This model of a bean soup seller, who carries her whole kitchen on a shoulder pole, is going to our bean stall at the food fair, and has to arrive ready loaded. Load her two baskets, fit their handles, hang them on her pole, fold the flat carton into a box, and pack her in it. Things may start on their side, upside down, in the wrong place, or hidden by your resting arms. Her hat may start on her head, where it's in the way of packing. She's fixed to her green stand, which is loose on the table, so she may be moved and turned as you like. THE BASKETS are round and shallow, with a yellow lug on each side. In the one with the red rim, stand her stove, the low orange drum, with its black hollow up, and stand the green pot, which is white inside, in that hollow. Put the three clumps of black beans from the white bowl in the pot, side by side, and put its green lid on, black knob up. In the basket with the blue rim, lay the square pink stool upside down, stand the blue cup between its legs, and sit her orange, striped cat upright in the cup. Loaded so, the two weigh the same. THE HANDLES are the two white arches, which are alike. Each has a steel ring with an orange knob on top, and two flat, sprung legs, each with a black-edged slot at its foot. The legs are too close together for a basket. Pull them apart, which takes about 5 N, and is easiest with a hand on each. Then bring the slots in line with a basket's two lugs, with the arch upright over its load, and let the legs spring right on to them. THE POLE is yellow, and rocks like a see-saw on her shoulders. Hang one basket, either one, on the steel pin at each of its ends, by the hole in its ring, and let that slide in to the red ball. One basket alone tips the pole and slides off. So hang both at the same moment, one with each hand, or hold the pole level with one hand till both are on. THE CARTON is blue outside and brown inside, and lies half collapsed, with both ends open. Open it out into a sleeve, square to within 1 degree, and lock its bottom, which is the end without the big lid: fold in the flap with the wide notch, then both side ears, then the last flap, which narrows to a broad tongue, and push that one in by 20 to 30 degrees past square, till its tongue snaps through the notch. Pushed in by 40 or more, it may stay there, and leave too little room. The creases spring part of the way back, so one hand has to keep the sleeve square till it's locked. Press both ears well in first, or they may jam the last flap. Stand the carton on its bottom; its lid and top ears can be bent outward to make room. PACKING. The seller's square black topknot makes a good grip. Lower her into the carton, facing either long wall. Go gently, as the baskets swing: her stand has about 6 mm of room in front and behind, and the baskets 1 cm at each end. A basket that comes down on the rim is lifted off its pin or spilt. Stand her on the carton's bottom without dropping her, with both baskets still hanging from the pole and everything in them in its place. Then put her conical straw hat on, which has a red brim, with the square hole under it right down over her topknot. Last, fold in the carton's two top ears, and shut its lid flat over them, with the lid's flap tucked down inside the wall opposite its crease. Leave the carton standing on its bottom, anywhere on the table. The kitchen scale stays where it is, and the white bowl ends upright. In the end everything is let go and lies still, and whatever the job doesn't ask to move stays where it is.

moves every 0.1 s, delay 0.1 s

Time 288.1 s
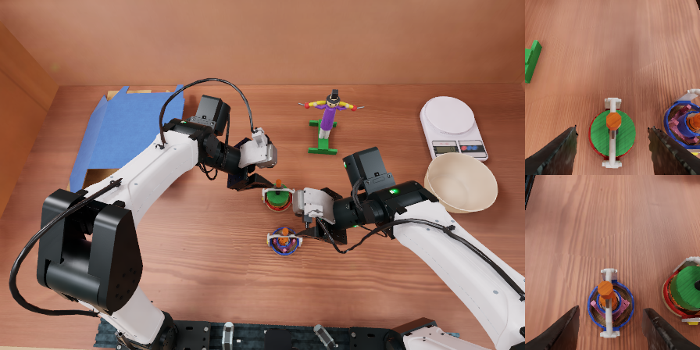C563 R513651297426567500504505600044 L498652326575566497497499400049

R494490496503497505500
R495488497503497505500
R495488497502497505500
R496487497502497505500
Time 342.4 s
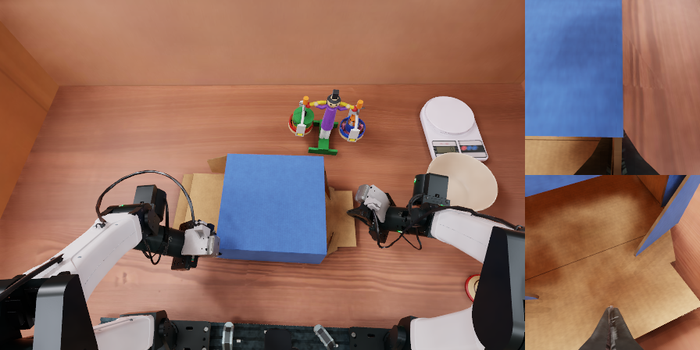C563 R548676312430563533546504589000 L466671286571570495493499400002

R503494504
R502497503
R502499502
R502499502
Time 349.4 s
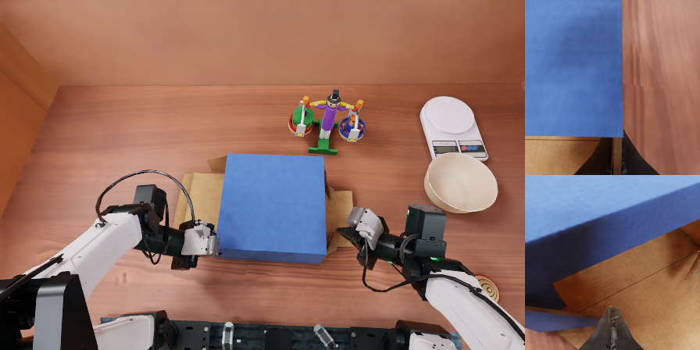C563 R538669298428555542552503585000 L466671286571571495493499400002

R482491501508478512500
R479487502510480512500
R478488501510482511500
R477489500508487509500
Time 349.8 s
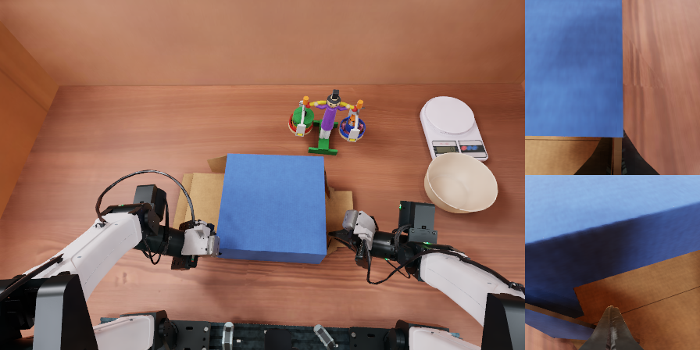C563 R533671296417547529536506593000 L466671286571571495493499400002

R476492499505492506500
R484494498501496504500
R486500493495498504500
R484498493497498504500
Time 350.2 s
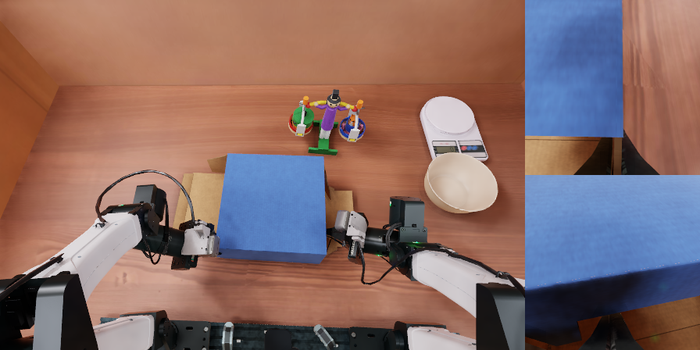C563 R528669298413542527529498596000 L466671286571571495493499400002

R482498493497497504500
R485498491495497504500
R485498489494497504500
R484499487494496504500
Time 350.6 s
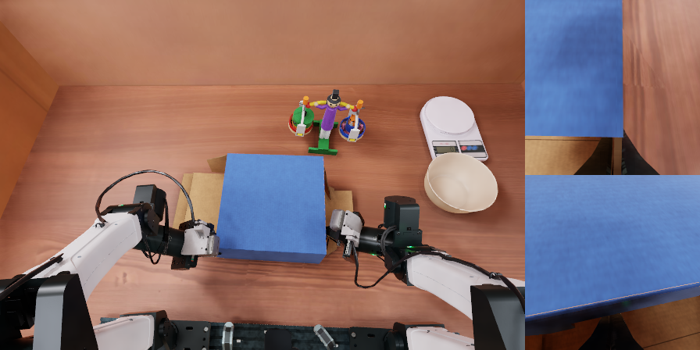C563 R526669299414542529530496595000 L466671286571571495494499400002

R483499486494496504500
R483499486494496504500
R485500485494496504500
R487500485494495504500
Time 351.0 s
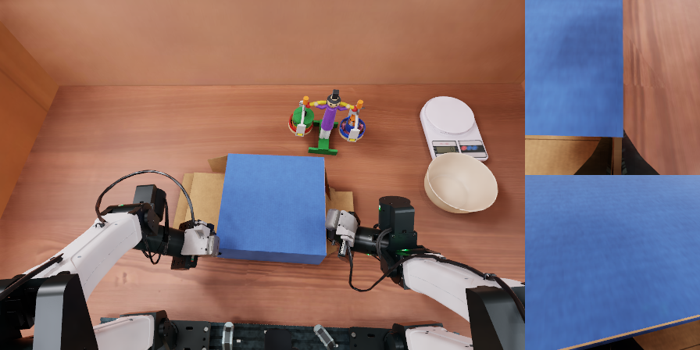C563 R524669299414542530531496595000 L466671286571571495493500400002

R489500485494495504500
R490500486495495504500
R490500486495494504500
R490500486495494504500
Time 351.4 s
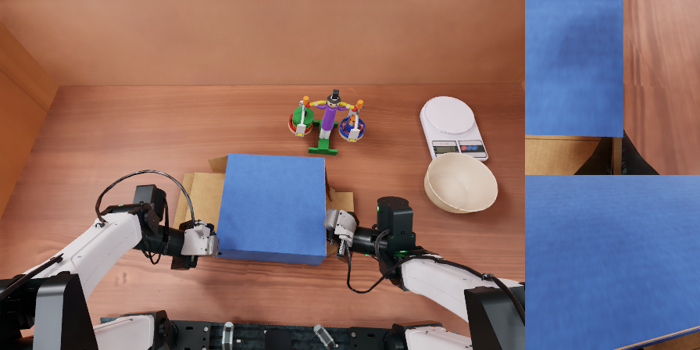C563 R523669299414542530532497595000 L466671286571571495493500400002

R490500486495494504500
R490500486495494504500
R490500486495494504500
R503500489495494504500
R516499493495495504500
R528494498499495504500
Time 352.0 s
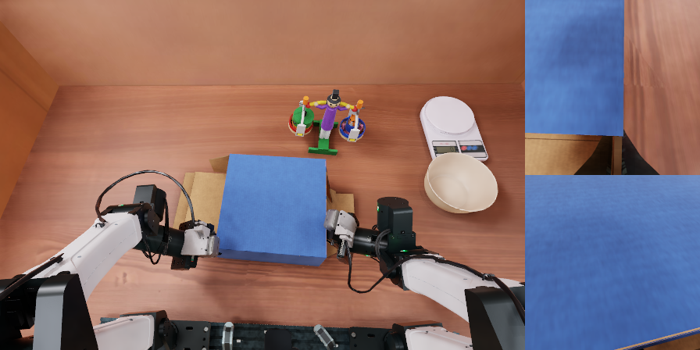C563 R524670298414543527531502595000 L466671286571571495493500400002

R533491504505495503500
R534482507509494498500
R535474512513493494500
R535468515515493486500
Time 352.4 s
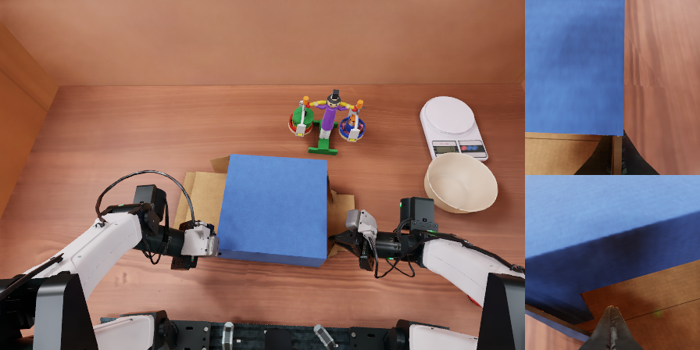C563 R535669294413546520531518593000 L466671286571571495492500400002

R536468516515493480500
R538470513512494474500
R541472512508495472500
R531484510506496478500
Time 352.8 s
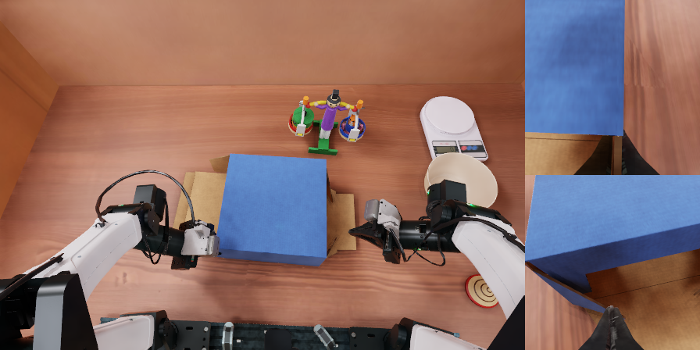C563 R544657295420558518529510595000 L466671287571571495493500400002

R521494509506497486500
R512500505504499492500
R508499505503500496500
R507497506503500497500
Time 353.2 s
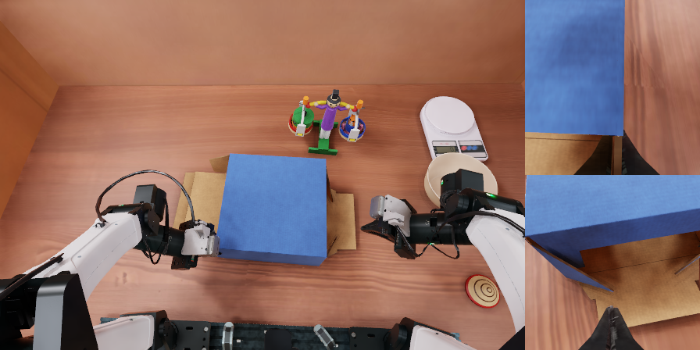C563 R549655295428568517527504596000 L466671287571571495493500400002

R506496506503500498500
R505496506503500498500
R505496506503500498500
R505496506502500498500
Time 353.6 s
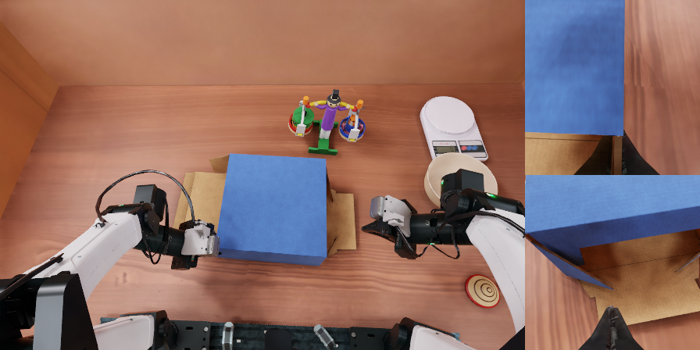C563 R550655295429568517527504596000 L466671287571571495493499400002

R505496506
R505495506
R505495506
R505495506503500499500
R505495507503500499500
R505495507503501499500
R504495507
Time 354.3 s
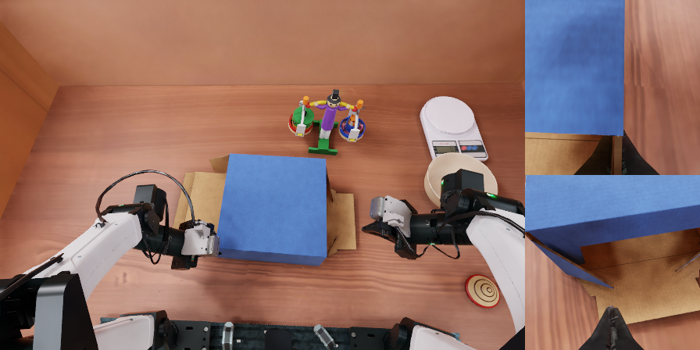C563 R550655295429569517527504596000 L466671287571571495493499400002

R504495506
R504495506
R504495506
R504495506
R504495506
R504495506
R504495506
R503496505
R502498503
hold
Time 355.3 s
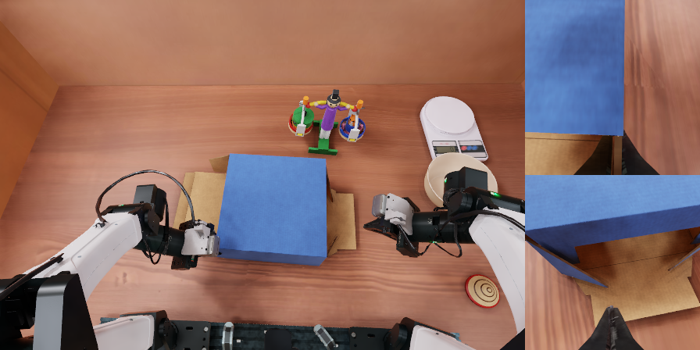C563 R551654297430569519528502596000 L466671287571571495493499400002

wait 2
R508512497502504504500
R516524493503508509500
R512526489501507510500
R505531485501506514500
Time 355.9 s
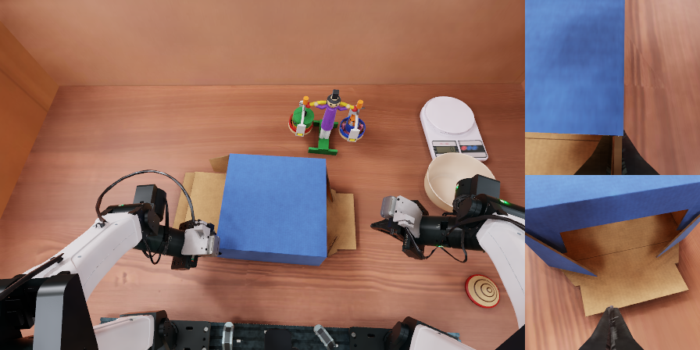C563 R556658297431567526535499594000 L466671287571571495493499400002

R503534487503508516500
R488537487501505514500
R472533490500501510500
R462519491497499509500
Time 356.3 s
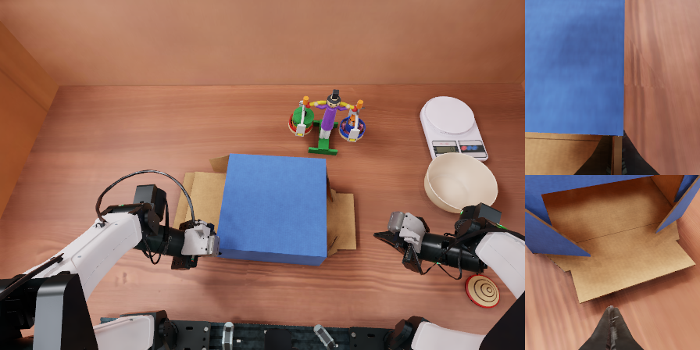C563 R559669296429560537542494591000 L466671287571571495493499400002

R457509488492500510500
R461499488491502509500
R467494489491503508500
R473495489491503508500
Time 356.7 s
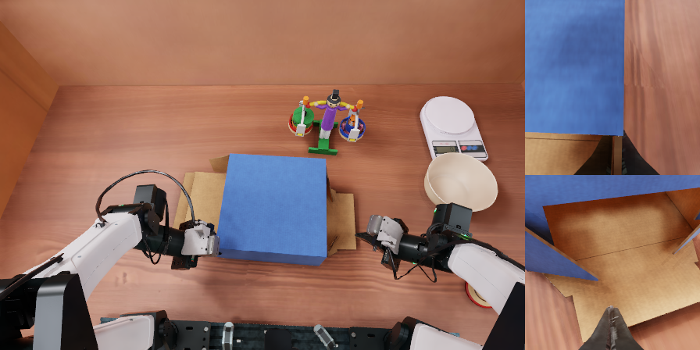C563 R549671296427558537540492591000 L466671287571571495493499400002

R480499489491502507500
R483501488491502506500
R483501489493501505500
R483501489494500504500
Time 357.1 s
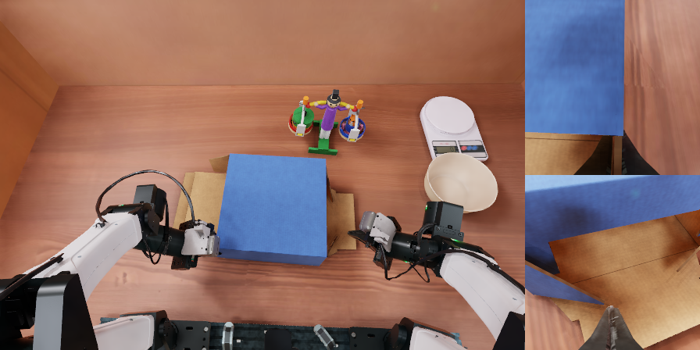C563 R545669297426556537542495591000 L466671287571571495493499400002

R484502488493500504500
R486504488493500503500
R486504489494500503500
R488506489494500502500
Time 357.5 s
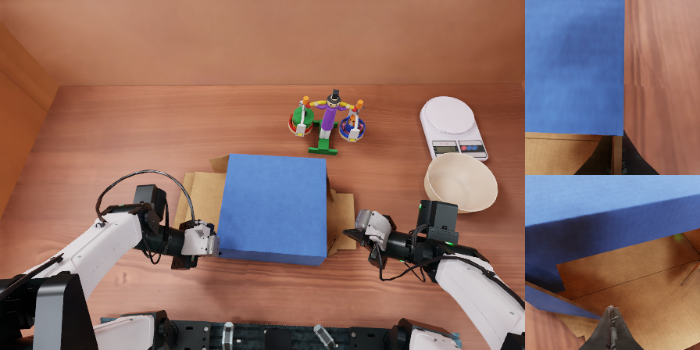C563 R542667297425555537542497591000 L466671286571571495493499400002

R491507489494500501500
R494509489494500501500
R495509489495500501500
R495509489495499501500
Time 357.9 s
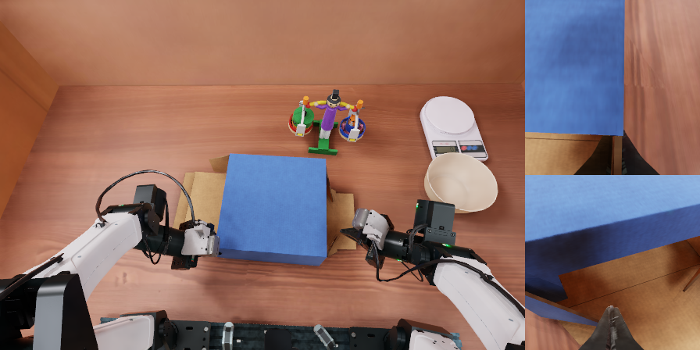C563 R540666297425554537543498590000 L466671286571571495493499400002

R495509489495499501500
R495509489495499501500
R495509489495499501500
R495509489495499501500
R495509489495499501500
R495509489495499501500
R496507491496499501500
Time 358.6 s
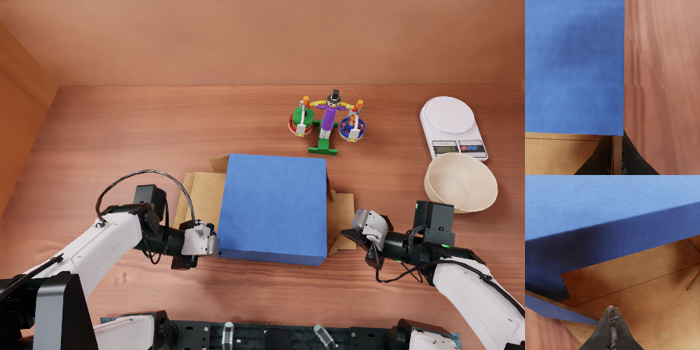C563 R540667296425555536543499590000 L466671286571571495493499400002

R497505494
R498503497
R498503497
R499503498
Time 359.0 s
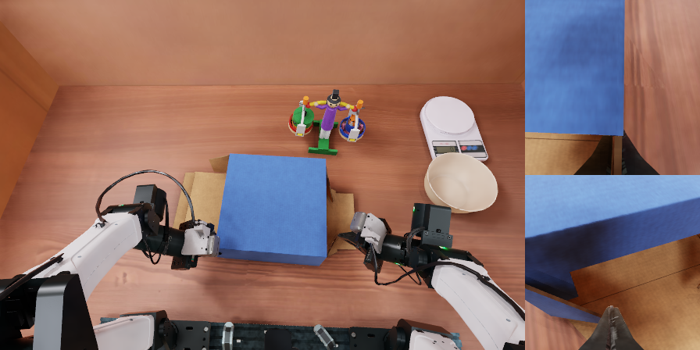C563 R539668295424555535543501591000 L466671286571571495493499400002

R499503498
R499502498
R499502498
R499502498
R499502498
R499502498
R499502499
R499502499
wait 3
R492500501501496504500
R485499502503492509500
R479497501503489514500
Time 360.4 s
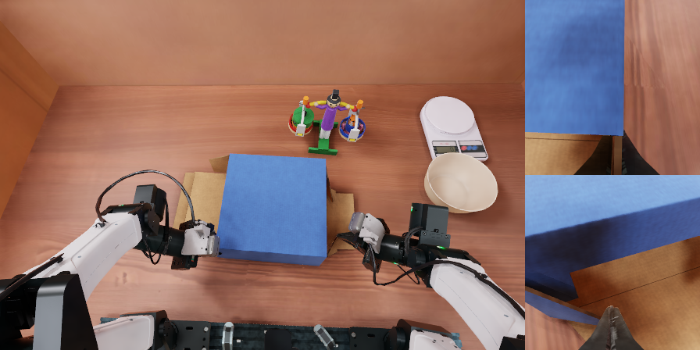C563 R538669295423554534541501591000 L466671286571571495493499400002

R476494500504487517500
R475493496503490513500
R476493494502493509500
R478494491499497506500
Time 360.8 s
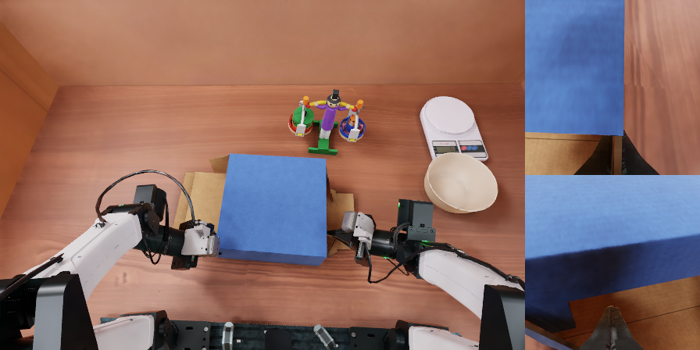C563 R532669297415544528530498595000 L466671286571571495493499400002

R480496492496499505500
R486495493496500504500
R484494492495499504500
R482495489496498505500
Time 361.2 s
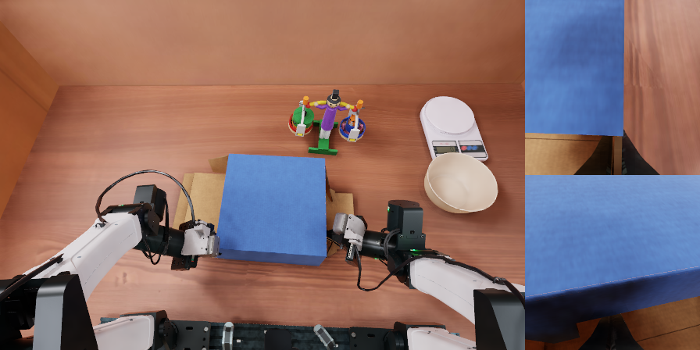C563 R528670297415543530532497595000 L466671286570571494494498400002

R481495487495496505500
R485496485494496505500
R485496484494495505500
R484497483494495506500 L501500502
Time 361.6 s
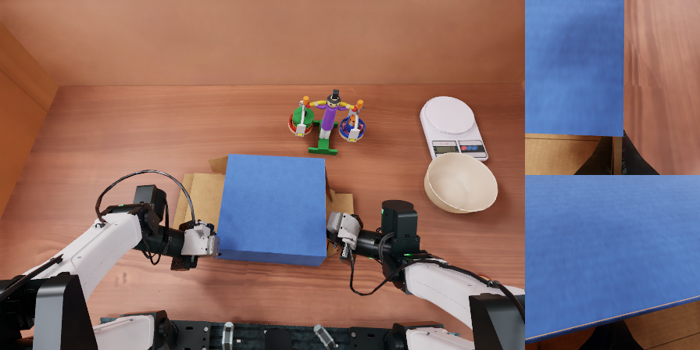C563 R525670298416543532534496594000 L466671286570571494494498400002

R482497482494494506500 L501500502
R482498481494494506500 L501500502
R484499481493494505500 L501500502
R487499481493494505500 L501500502
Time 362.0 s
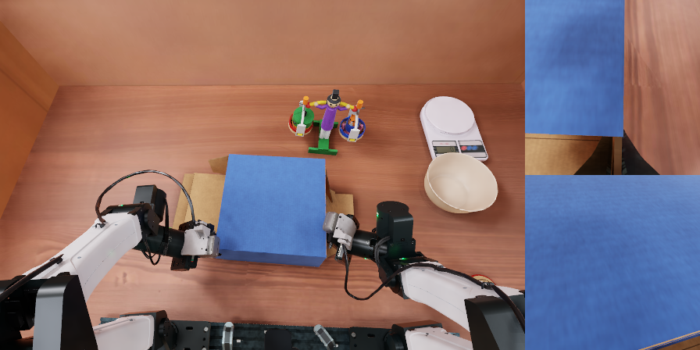C563 R523669298416542534534494594000 L466671286570571494494498400002

R489500481493493505500 L501500502
R489500481493493505500 L501500502
R489500481493493505500 L501500502
R489500481493493505500 L501500502
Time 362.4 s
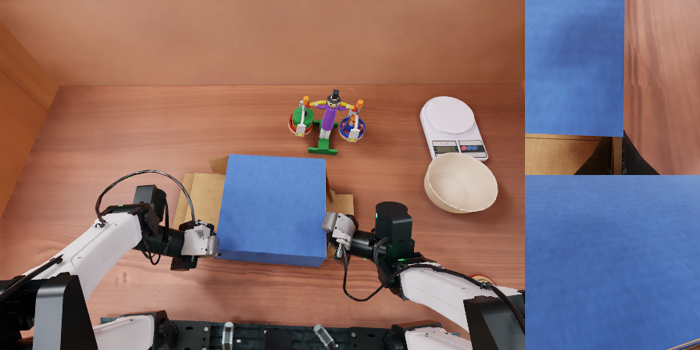C563 R522669298416542534535495593000 L466671286570571494494498400002

R489499481494492505500 L501500502
R489499481494492505500 L501500502
R489499481494492505500 L501500502
R500499484494492505500 L501500502
R511499487494493504500 L501500502
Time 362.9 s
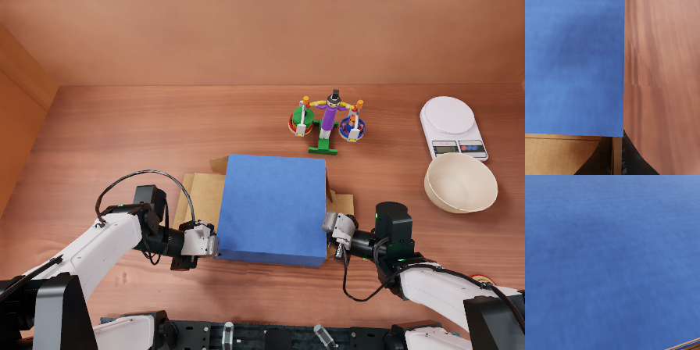C563 R522669298416542534535496593000 L466671286570571494494498400002

R521497492496493505500 L501500502
R527496498501494504500 L501500503
R529490501505494503500 L501500502
R532484505510494502500
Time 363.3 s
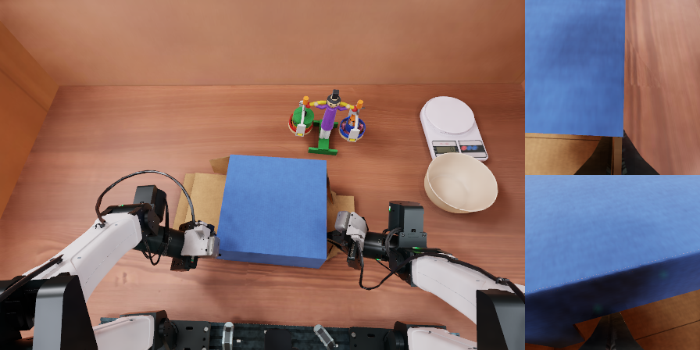C563 R530671295414544526534511594000 L466671286570571494493498400002

R532475509513494495500
R532469514516494489500
R533466516516494482500
R535468515514495478500
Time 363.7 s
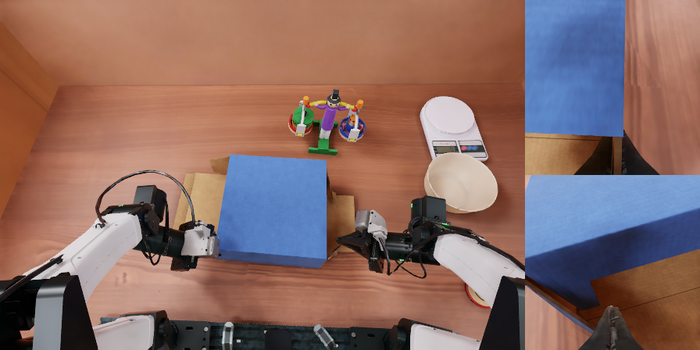C563 R539665292414547520531518593000 L466671286570571494493498400002

R537471514511496475500
R539474511508497474500
R530483509507497480500
R521491508507498487500
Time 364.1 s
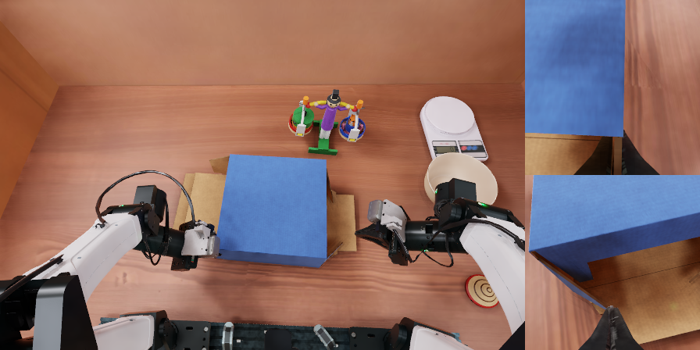C563 R547656293425563518530509595000 L466671286570571494494498400002

R513496506506499493500
R509494506505500496500
R507493506505500497500
R507492506504500497500
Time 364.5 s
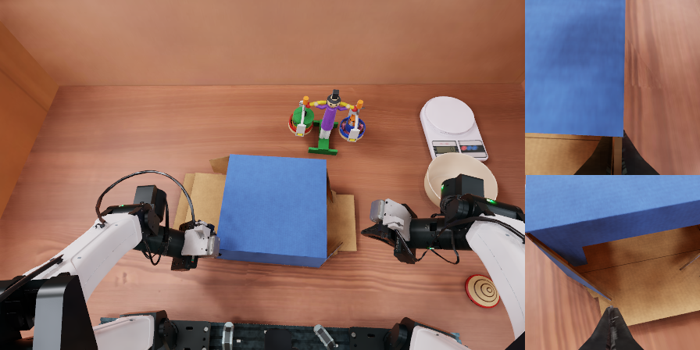C563 R549656294429568518529506596000 L466671286570571494494498400002

R506492506504500498500
R506491507505500498500
R506491507505501498500
R506491507505501498500
R506491507505500498500
R506491507505500498500
R506491507505500498500
R506491507505501498500
R506491507505501498500
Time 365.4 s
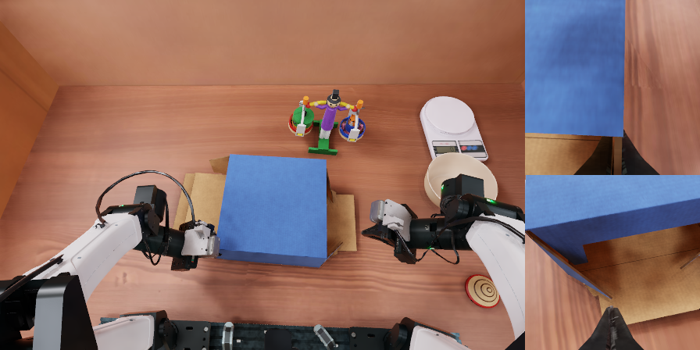C563 R550656294429569517529505596000 L466671286570571494494498400002

R505493505504501499500
R505493505503501499500
R504494505503500499500
R504494505503500499500
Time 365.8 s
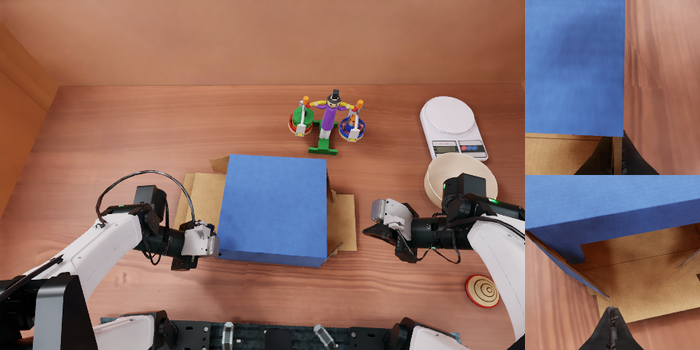C563 R550656294430569518529504596000 L466671286571571494494498400002

R504494504503500499500
R504494504503500499500
R504494504503501499500
R504495504503501499500
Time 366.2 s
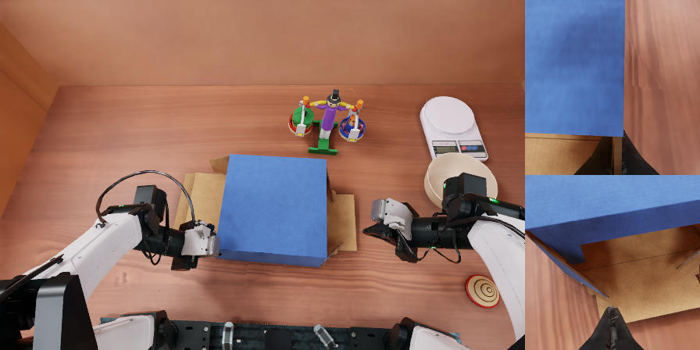C563 R550656294430569518529504596000 L466671286571571494494498400002

R504495504
R504495504
R512507502504505503500
R520519501506508507500
R516522497504507509500
R510528493503506513500
R508531494506508515500
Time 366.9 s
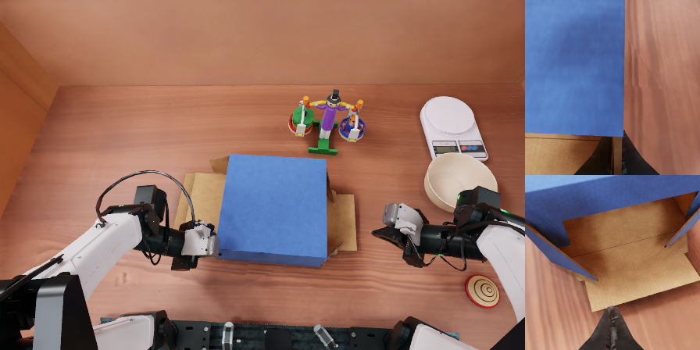C563 R556660294430567526537502593000 L466671286571571494494498400002

R492530494504505513500
R475524495503501509500
R466512497501500507500
R462505495496501508500
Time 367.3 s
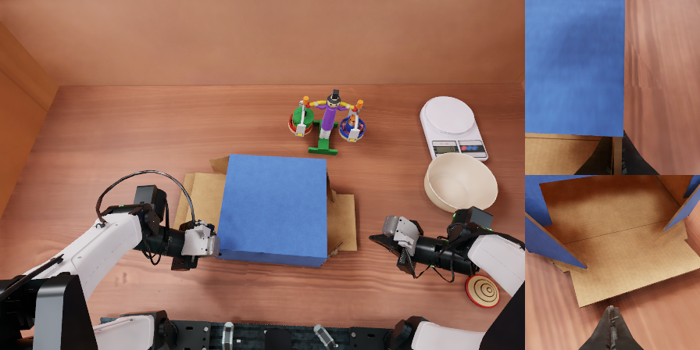C563 R558671294428560536542496591000 L466671286571571494494498400002

R473498495495503508500
R477494495494504508500
R479493495494503507500
R478492495495502506500
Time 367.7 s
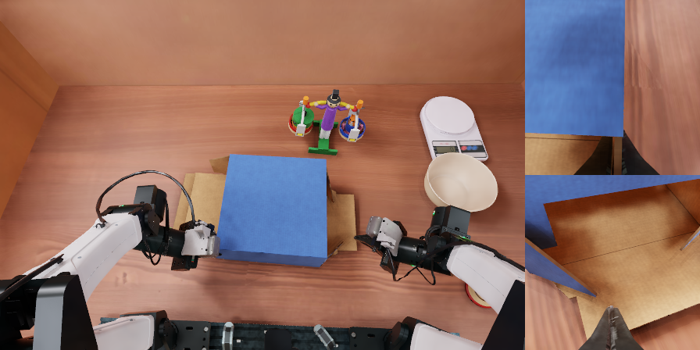C563 R549673295427558536541496591000 L466671286571571494493498400002

R484494495495502505500
R486496495495502505500
R487497495496501504500
R486497495497500503500
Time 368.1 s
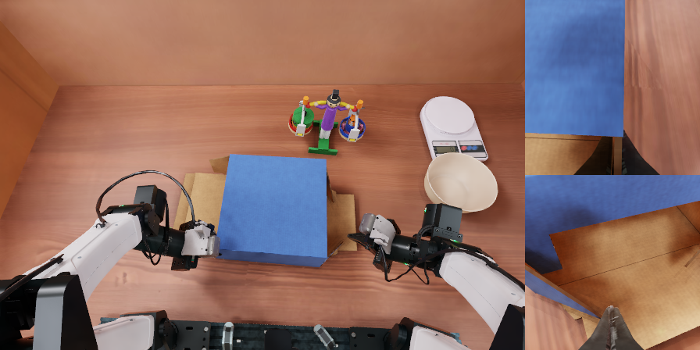C563 R545671295426557536542499591000 L466671286571571494493498400002

R487497495497500503500
R488498495497501503500
R488499494497501502500
R491500494497501502500
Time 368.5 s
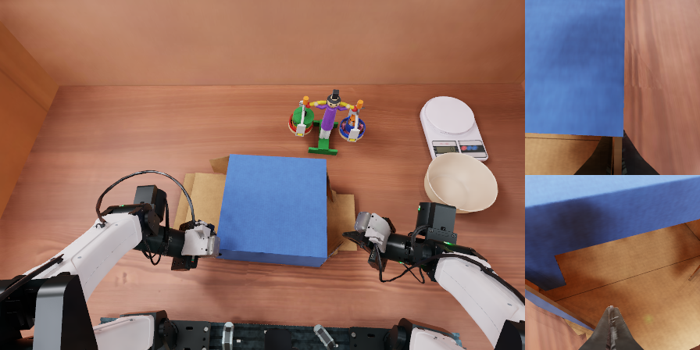C563 R542669296425555536542499591000 L466671286571571494493498400002

R494501494496501501500
R497503495497501501500
R497503495
R497503494
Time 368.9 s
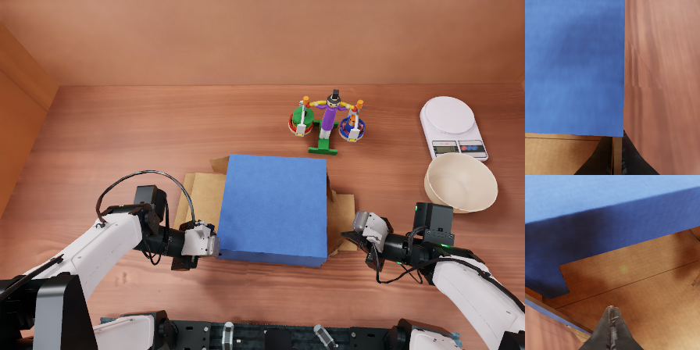C563 R541669296425555536543500590000 L466671286571571494493498400002

R497503494
R497503495
R497503495
R497503495
R497503495
R497503495
R497503495
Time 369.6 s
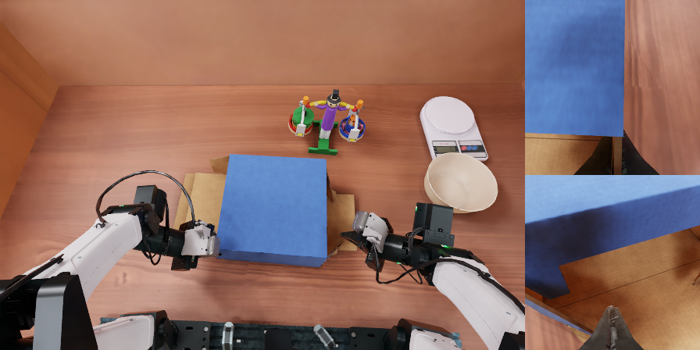C563 R541669295425555536543501590000 L466671286571570494493498400002

R498502496
R499501498
hold
hold
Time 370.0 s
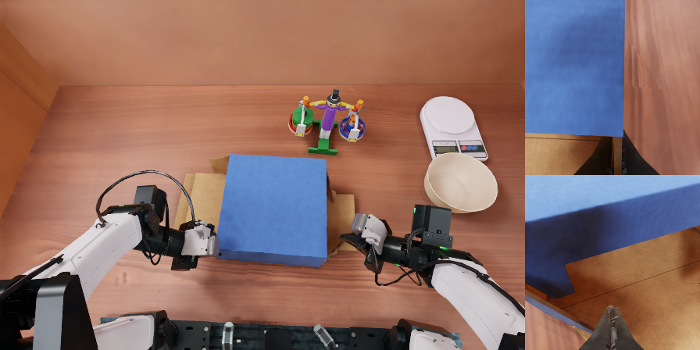C563 R540669295424555535543502590000 L466671286571570494493498400002

R492499499501496504500
R485499500502492508500
R479499498502489512500
R476497497502488515500
R476495495502489513500
